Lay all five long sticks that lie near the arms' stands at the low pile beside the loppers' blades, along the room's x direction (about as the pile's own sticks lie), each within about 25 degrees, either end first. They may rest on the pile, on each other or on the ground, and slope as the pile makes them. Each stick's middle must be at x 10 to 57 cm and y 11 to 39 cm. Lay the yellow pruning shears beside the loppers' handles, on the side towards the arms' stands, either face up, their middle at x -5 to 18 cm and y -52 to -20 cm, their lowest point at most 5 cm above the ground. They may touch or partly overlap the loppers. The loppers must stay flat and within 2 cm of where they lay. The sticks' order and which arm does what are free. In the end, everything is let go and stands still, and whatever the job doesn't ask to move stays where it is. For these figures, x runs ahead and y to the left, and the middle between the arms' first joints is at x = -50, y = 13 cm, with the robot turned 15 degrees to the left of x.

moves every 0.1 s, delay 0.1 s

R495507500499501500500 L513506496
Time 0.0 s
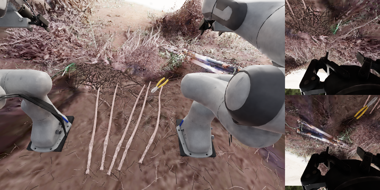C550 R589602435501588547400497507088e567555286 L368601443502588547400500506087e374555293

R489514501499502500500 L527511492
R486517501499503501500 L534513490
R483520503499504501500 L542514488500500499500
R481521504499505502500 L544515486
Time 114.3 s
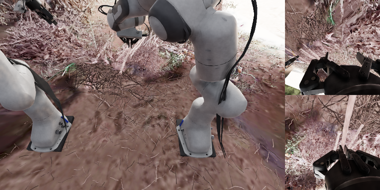C550 R482641471496597522401494508011e531539354 L363614490539591512427523565087e358531366

R509504549498505501490
R508506548498505501490
R509507549498505500490
R509508551498505500490e472532535
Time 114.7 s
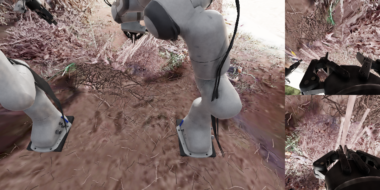C550 R488640485495598520401492514011e528543364 L363614490539591512427523565087e358531366

R509509550498505500490e474533536
R509511551498505500490
R509514552498505500490
R508515551498504501490
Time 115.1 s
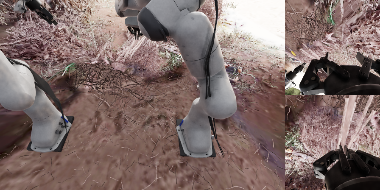C550 R493640498495598518402491520011e524548372 L363614490539591512427523565087e358531366

R509518551498504501490
R510520552498504501490
R509521550498503501490
R508526549498503501490
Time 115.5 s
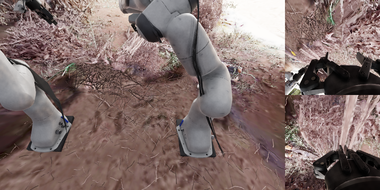C550 R499642510495598517404491525011e522556383 L363614490539591512427523565087e358531366

R507530548498502502490
R505532545498502502490
R502528535e499540536
R499529528e499537530
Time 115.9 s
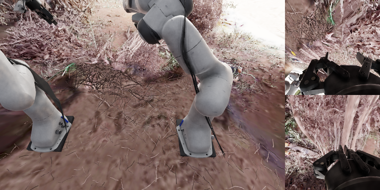C550 R503647522495599516404491528011e522563393 L363614490539591512427523565087e358531366

R497528523
R497527520
R497526518
R497524516
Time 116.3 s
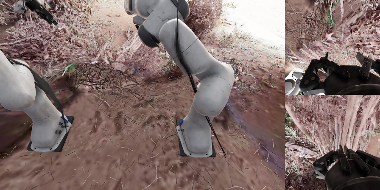C550 R504652527496599516404491528011e522570398 L363614490539591512427523565087e358531366

R497522514
R497521513
R497520512
R497520512
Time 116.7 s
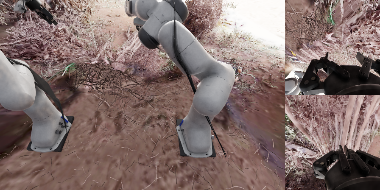C550 R505655529496599516404492528011e522572401 L363614490539591512427523565087e358531366

R497519511
R496517510
R496515508499500503490
R495514507499500503490
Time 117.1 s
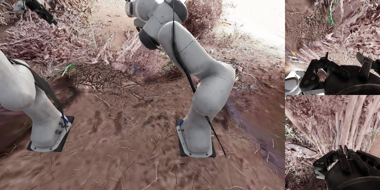C550 R506657530497599516404492528011e523574402 L363614490539591512427523565087e358531366

R495513506499500503490
R495513506499500503490
R495513506499500503490
R497512506
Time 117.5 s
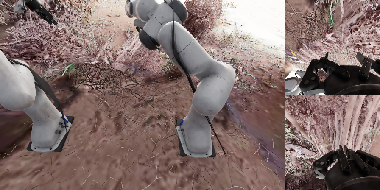C550 R505658531495599516404491528011e523575403 L363614490539591512427523565087e358531366

R499508504
R499504503
hold
R498497499
